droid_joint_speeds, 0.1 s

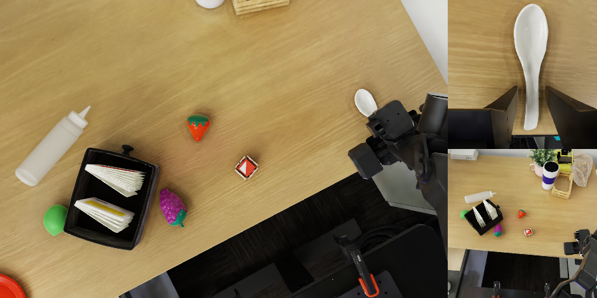R joints -37 126 90 -33 -6 -42, 406 -283 18, 35 -13 -93, 8 -98 17, 32. Camera 484 36 858, 5 -2 -100, -48 -88 0

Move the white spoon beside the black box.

[-0.01, 0.02, 0.01, 0.01, 0.00, 0.00, 0.65]
